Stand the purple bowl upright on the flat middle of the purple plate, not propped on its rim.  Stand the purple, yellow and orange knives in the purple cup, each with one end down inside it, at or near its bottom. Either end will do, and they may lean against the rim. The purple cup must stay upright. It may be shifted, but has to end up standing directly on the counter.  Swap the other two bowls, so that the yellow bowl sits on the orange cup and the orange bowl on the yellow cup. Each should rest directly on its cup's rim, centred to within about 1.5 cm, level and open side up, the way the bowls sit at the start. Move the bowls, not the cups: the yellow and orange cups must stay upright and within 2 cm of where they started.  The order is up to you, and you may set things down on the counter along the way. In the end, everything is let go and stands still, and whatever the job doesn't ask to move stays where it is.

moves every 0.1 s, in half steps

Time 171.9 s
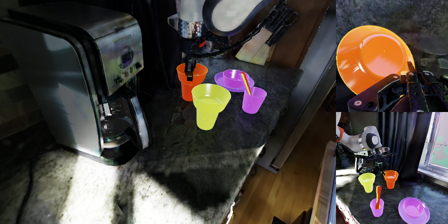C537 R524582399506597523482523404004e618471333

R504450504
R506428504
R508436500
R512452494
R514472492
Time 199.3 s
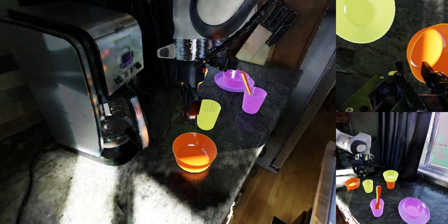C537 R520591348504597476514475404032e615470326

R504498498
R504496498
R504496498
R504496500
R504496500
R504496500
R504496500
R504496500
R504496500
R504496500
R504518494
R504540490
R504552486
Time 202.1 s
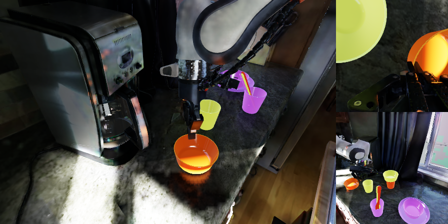C537 R522602344504596474515473405005e613471328

R490462510
R490438510
R494444506
R494460504
R496480502
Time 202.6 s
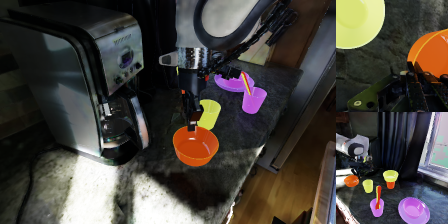C537 R521594345503597476515476404005e615469324

R496492500
hold
hold
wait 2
R496498502
R494498502
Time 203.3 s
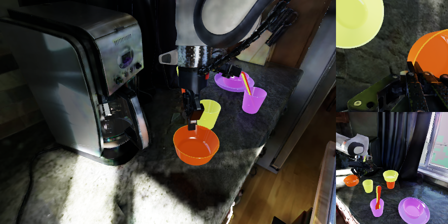C537 R521594345504597476515475404005e616469324

R496500502
R496502500
R496504500
R496504500
R496504500
R496504500
R496504500
R496504500
R496504500
R496502500
R496502500
hold
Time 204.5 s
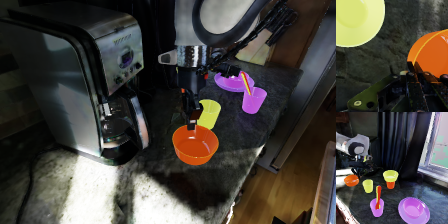C537 R521594345504597475515475404004e615469324

hold
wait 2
R502472500500504500496
R504446502500506500496
R516420520500516500496
R530402538502522500496
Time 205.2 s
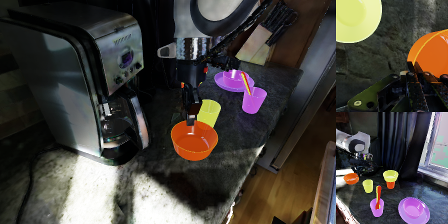C537 R520588346503596473512473404004e617469323

R545412560502528500496
R555430573502530498496
R561450579502532498496
R561468581500530498496
R559476581500528500496
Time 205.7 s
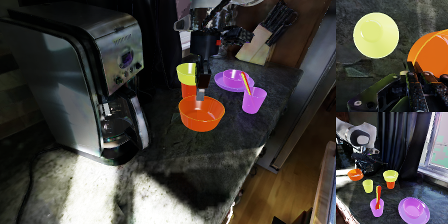C537 R528577360499596473495473404004e623466319

R559482581500528500496
R557484581500522500496
R551486575500518498496
R545488566500514500496
R532490550500508500496
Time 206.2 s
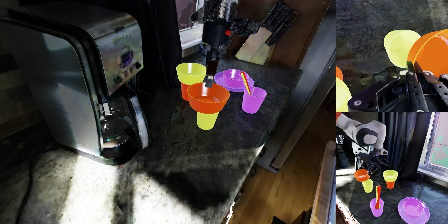C537 R536575374496596472482472406004e625466320

R526502540
R520510534
R518516530
R516518530
R512516528
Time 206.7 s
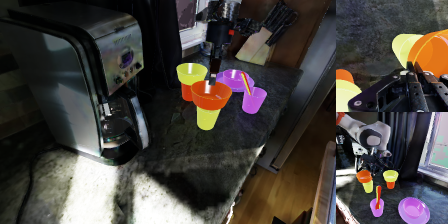C537 R539576378495596471480471406004e625466322

R510516524
R506520520
R506522516
R506526516506496500496
R504522518506498500496
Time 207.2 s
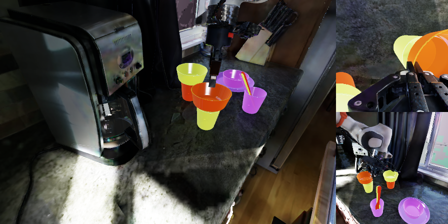C537 R540578379495595470480469407004e624467324

R504518518506498500496
R506514516508496500496
R506512518508496500496
R506510518508496502496
R506510518508496502496
R506510516508498502496
R506510516508498500496
R506510516508498500496
R506510516506498500496
R506510516506498500496
R506510516506498500496
R506510516508498500496
R506510516508498500496
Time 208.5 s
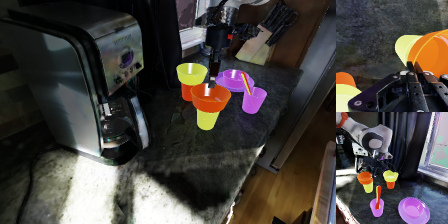C537 R539579379495595470480470407004e624467324

R506508514506498500496
R506508512
R508508510
R508508510
R506508510
R508508510
R508508510
R506508510
R506508510
R506508510
R506508510
R506508510
R506508508
R506506504
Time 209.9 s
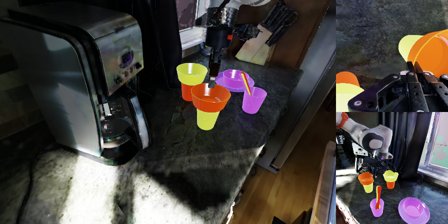C537 R540580381496596472481471406004e624467325

R504504502
hold
hold
hold
hold
R500502498
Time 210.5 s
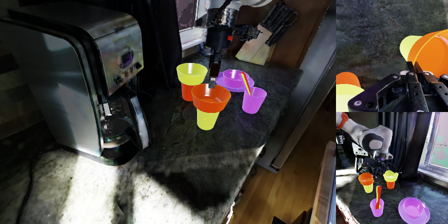C537 R540580381496596472481472406004e624467325

R498506500
R500506500500500500528
R500504500500500500528
R500502500500500500526
R500500500500500500517
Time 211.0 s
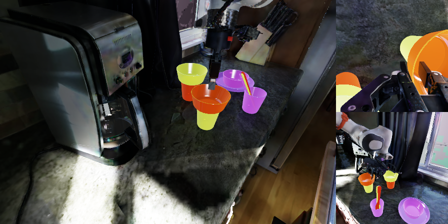C537 R540581381496596472481472406028e624467325

R500472508500500500508
R502444514
R502402518500500500529
R506366514498500500529
R508360508498500498540
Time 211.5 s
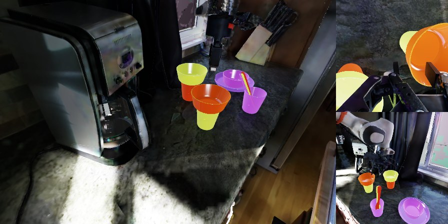C537 R539570384495596473482473406048e625466323

R510368500498500498540
R508410494498500498536
R508448492496502498527
R508476492496502496518
R508488492494502496509
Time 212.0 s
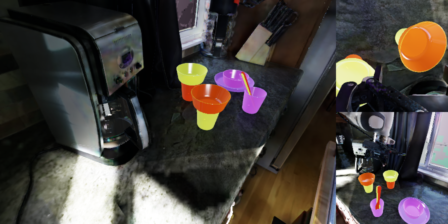C537 R540557384494597475483474405089e627465319

R506490494494502496500
R506490494496502496500
R504488494496502496500
R504488494
R504488494
R504488494496502498500
R504488494
R504490496
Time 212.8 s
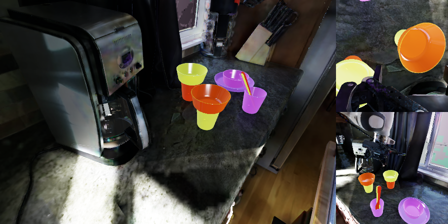C537 R540557384495596474483473405089e627465319

R502490496
R502490496
R502490494
R502490494
R502490494
R502490494
R502490494
R500492496
R498494496
R496496496
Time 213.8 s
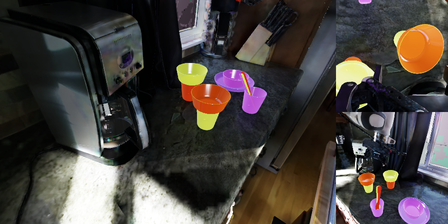C537 R541556384495596473482473405089e627465319

R496498496
R496500496
R496500496
R496500496
R496500496
R498500496
R498500496
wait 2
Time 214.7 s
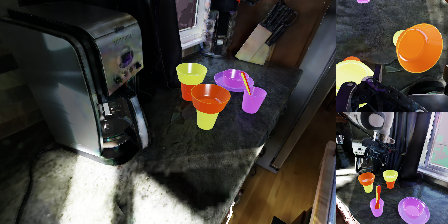C537 R541556384496596473482473406089e627465319

hold
hold
hold
hold
